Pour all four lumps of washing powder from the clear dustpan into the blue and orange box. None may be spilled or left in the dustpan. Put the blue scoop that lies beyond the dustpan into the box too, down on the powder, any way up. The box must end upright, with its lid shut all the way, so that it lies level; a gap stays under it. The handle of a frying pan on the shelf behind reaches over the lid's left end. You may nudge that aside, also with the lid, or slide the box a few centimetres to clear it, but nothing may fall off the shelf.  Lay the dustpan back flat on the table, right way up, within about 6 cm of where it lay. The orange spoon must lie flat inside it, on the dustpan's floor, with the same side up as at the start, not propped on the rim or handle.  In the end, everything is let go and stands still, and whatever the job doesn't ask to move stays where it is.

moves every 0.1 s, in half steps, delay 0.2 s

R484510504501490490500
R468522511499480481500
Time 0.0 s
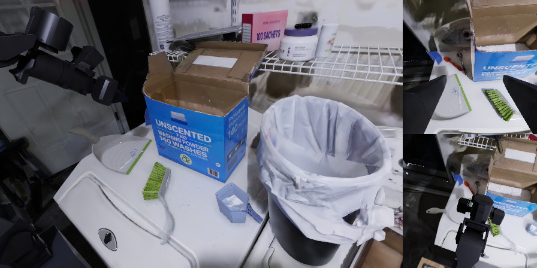C534 R438552380545565561579503438086

R443540521497464464491
R428550525498454452491
R417558526498450444493
R415556524499452440500
R414558523501456438490
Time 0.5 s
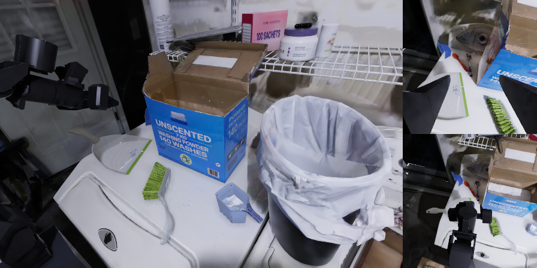C534 R426561384543554572590480462075

R413560525503458439500
R414560523504460437490
R412558523506462436500
R410560520509464432489
R408560520511466433500
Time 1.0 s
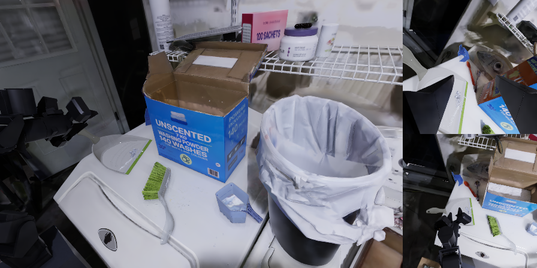C534 R402578391532529590571430497055

R407562518509468432490
R407560518509468434500
R418550514510474445500
R431544511508478452500
R452528509506486468500
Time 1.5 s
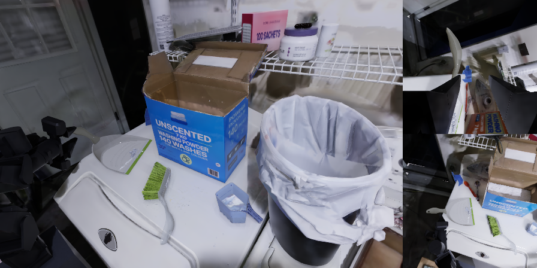C534 R381592396515509598526404505044

R470520505503492478500
R487508503502496490500
R496502501
hold
hold
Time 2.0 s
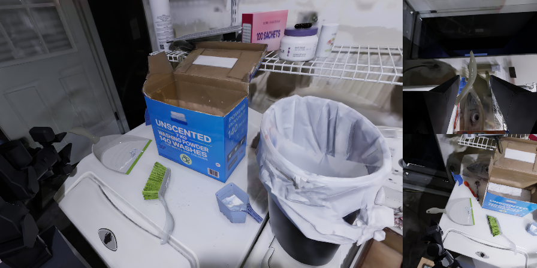C534 R372597397507503600505400502045

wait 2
R501498519500502500500
R502500540500504500500
R504496559502506500500
R504498565
R503498554502504500486
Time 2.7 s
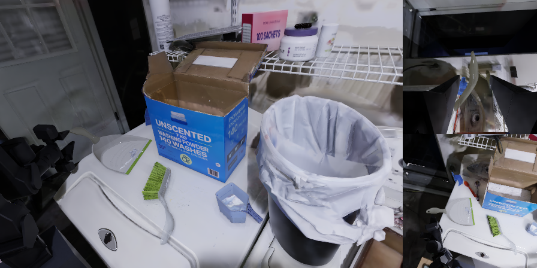C534 R372597404509502600505400502045

R502498542502504500486
R499498520500502500482
R502496509500500500493
R500498500500500500489
hold
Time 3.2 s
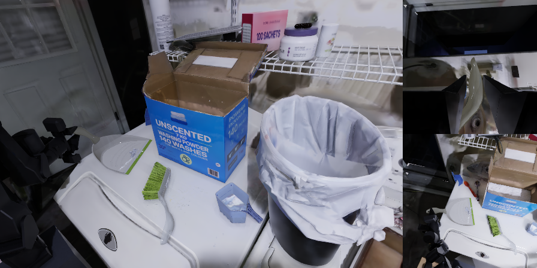C534 R372598412511503599505400502016

R502496500500500500492
R502496500500500500493
R500498502500500500485
R498496501500500500486
R499480498499500496487
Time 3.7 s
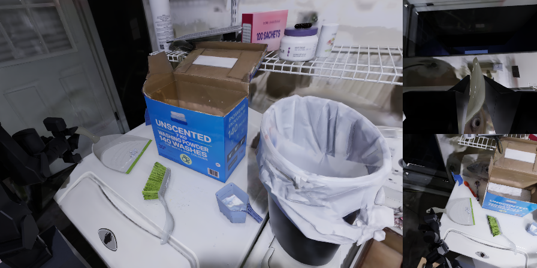C534 R373597412511502599505400502014

R497462495500500494490
R495444495498500491490
R496436493497500489490
R496448493498500491490
R497464495500500494490
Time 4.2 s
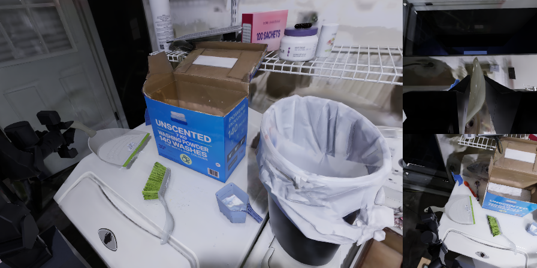C534 R372589412511503599501400503014

R499480498
R500492500
hold
hold
R499474496
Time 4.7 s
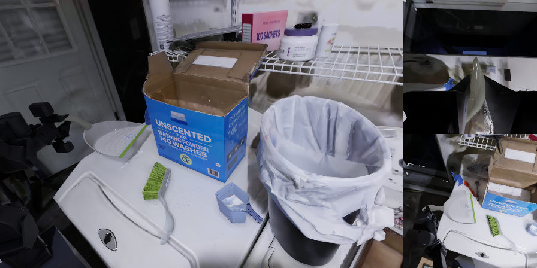C534 R371583411511503599497400503014

R499450489500500498490
R499410481501500496490
R498382475
R499366471501500494490
R500368469501498494490
R506366467501500494490
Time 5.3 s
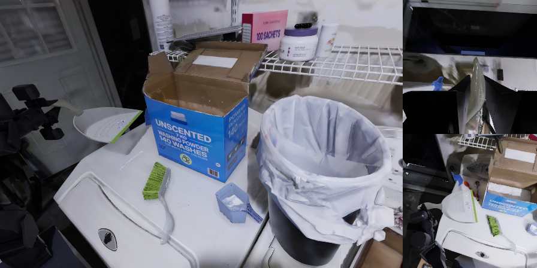C534 R371560407511502599494400503014

R511368466501502494490
R531372469502506492490
R547378471504512493490
R577396482502516499490
R597412492503516503490
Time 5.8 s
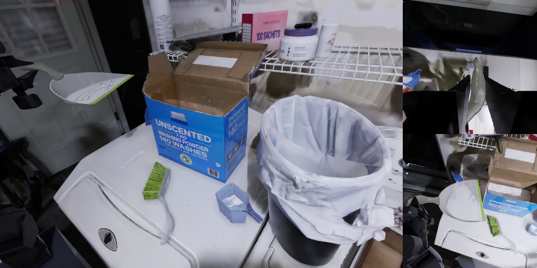C534 R375530400513500599489401501014

R615430502504512507490
R619442510506508510490
R623448513509504513490
R622452515513502514490
R623458513516500517490
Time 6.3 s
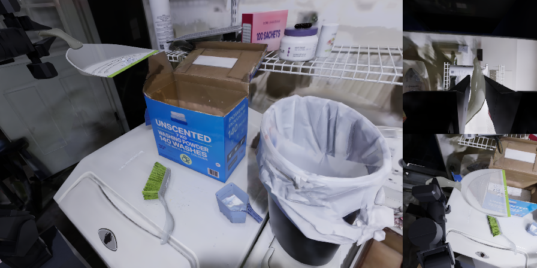C534 R405510400526496597496400497014

R625458511518498519490
R625458505522498526490
R626458501525498533490
R611462493526500537490
R598466490526502537490
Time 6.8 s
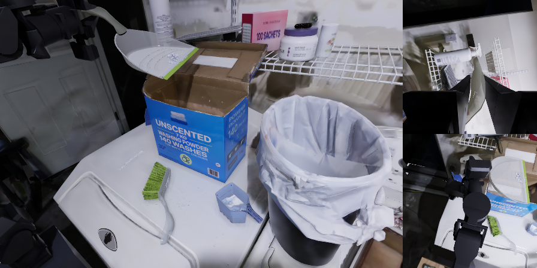C534 R438500403528485595518404480014

R571472489523502533490
R557472486521504530490
R547476485520506528490
R544476482520508526490
R544476480521508524490
